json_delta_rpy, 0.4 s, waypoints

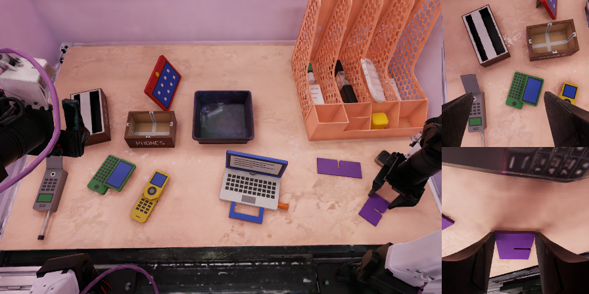R 199 -409 13, -1 0 -100, -66 -75 0, 47. L 268 323 245, 81 -5 -58, -12 -99 -9, 88. Camera -24 18 701, 48 -1 -88, -1 -100 0

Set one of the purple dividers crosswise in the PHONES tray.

{"right": {"position": {"x": -4.5, "y": 47.0, "z": 64.7}, "rotation": {"roll": 4.0, "pitch": 5.7, "yaw": -9.2}, "grip": 0.01}, "left": {"position": {"x": 0.0, "y": 0.0, "z": 0.1}}}
